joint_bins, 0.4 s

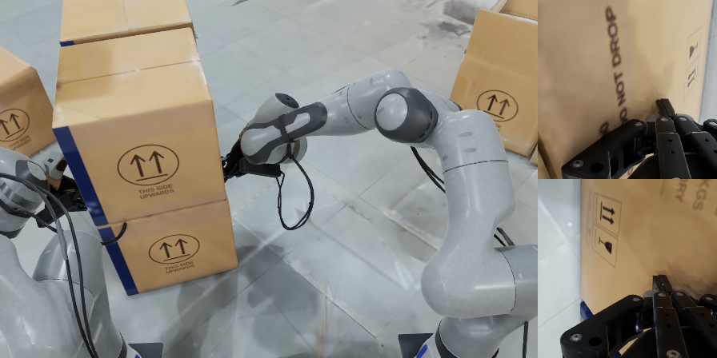R joints 5 58 39 -93 -4 160 11, 571 150 218, 1 56 -83, -30 79 54, 0. L joints 90 44 -58 -138 4 158 25, 485 493 216, 27 -50 -82, -10 83 -54, 0. Camera -450 0 1253, 70 1 -71, -2 -100 -4

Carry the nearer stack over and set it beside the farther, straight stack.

126 131 124 125 126 130 126 1 125 129 136 128 130 133 131 0
